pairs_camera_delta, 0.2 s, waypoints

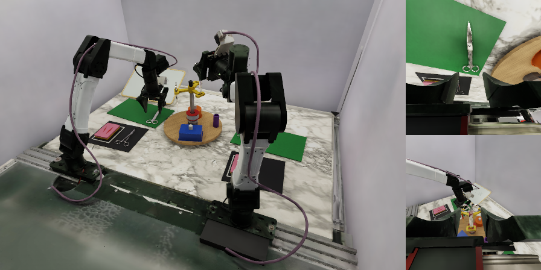R -2 -249 925, -60 -58 56, 80 -36 49, 53. L -229 -118 1191, 2 69 72, 98 12 -15, 65. Camera 673, 0 -80 -59

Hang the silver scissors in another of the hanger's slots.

R: position x=-1 y=+5 z=+1 rotation rx=+0.6 ry=-0.9 rz=+0.0 grip=-41 | L: position x=+0 y=+0 z=+1 rotation rx=+0.2 ry=+0.5 rz=-0.2 grip=+1
